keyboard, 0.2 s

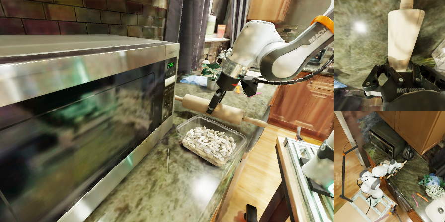R 211 300 613, -22 96 16, -52 2 -86, 65. Camera 567, 3 46 89, 100 -7 0

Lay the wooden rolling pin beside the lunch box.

> f7 x40
